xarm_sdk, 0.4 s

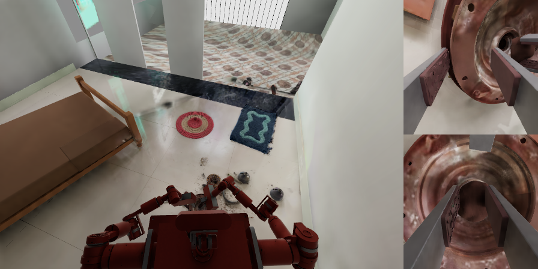R 355 -19 65, -8 43 -90, 99 16 -1, 24. L 354 58 63, -1 -38 -93, 1 -93 38, 41. Camera -102 21 1324, 67 -4 -74, -3 -100 2
right.set_servo_cartesian([354.7, -18.7, 65.2, -179.3, -26.0, 98.9])
right.set_gripper_position(221)
left.set_servo_cartesian([353.8, 58.4, 62.7, 157.8, 0.7, 0.2])
left.set_gripper_position(370)

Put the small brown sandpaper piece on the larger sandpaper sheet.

right.set_servo_cartesian([372.0, -0.1, 98.8, -179.0, -23.5, 86.3])
right.set_gripper_position(167)
left.set_servo_cartesian([359.0, 91.0, 111.8, 157.4, 0.3, 0.3])
left.set_gripper_position(369)
